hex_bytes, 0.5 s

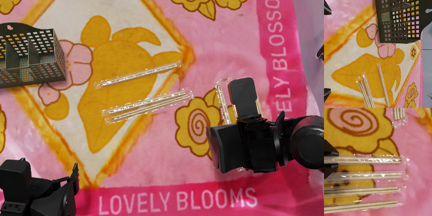R 168 933 216, -7 95 32, 98 0 21, 9. L -235 859 142, 10 61 79, 99 -3 -11, 105. Camera 952, 0 96 29, 100 0 0

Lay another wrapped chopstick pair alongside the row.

8018017FA7FD80B80AC40800800800800800800000
